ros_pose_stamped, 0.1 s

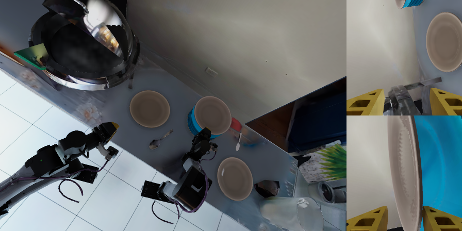R 379 -370 133, 92 -32 -22, -21 8 -98, 29. L 185 90 280, 76 -57 -31, -25 19 -95, 40. Camera -4 0 988, 42 -17 -89, 23 -93 28
right_pose: {position: {x: 0.3794, y: -0.3697, z: 0.1327}, orientation: {x: -0.452, y: 0.637, z: -0.508, w: 0.363}}
right_gripper: {position: 0.0293}
left_pose: {position: {x: 0.1855, y: 0.0901, z: 0.2798}, orientation: {x: -0.362, y: 0.725, z: -0.523, w: 0.262}}
left_gripper: {position: 0.0404}

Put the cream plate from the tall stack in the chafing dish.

right_pose: {position: {x: 0.3830, y: -0.3710, z: 0.1259}, orientation: {x: -0.461, y: 0.651, z: -0.490, w: 0.351}}
right_gripper: {position: 0.0295}
left_pose: {position: {x: 0.1854, y: 0.0902, z: 0.2800}, orientation: {x: -0.361, y: 0.726, z: -0.523, w: 0.262}}
